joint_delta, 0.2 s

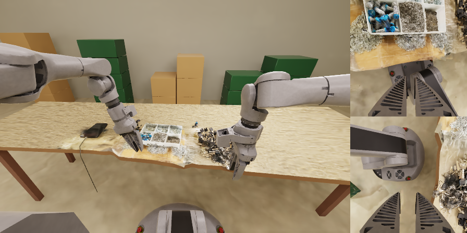R joints 8 -63 -102 -134 24 -74 59, 148 -212 100, 0 0 -100, 100 -8 0, 40. L joints -12 37 111 -55 -106 79 -18, 282 207 104, -9 -33 -94, -24 -91 34, 19. Base. Camera -236 24 590, 86 1 -51, 1 -100 0

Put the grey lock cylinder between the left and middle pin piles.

R500500500500500500500501 L500500500500500500500499 B510499500
